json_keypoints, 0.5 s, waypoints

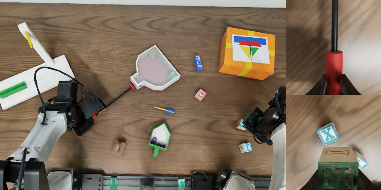R 187 -352 109, 14 -11 -98, -68 -73 -1, 30. L 221 219 35, 14 -17 -98, -75 -66 1, 16. Camera 27 30 892, 33 -1 -95, 1 -100 2
{"right": {"points": [170.9, -338.6, 227.3, 204.3, -333.6, 109.4, 170.3, -370.3, 108.9]}, "left": {"points": [204.2, 238.9, 151.8, 206.9, 207.1, 34.7, 234.3, 231.0, 34.5]}}

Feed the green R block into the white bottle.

{"right": {"points": [220.6, -189.1, 269.6, 253.4, -206.2, 155.0, 237.8, -218.7, 154.2]}, "left": {"points": [217.8, 306.0, 152.1, 220.9, 276.9, 35.3, 238.5, 286.3, 35.1]}}
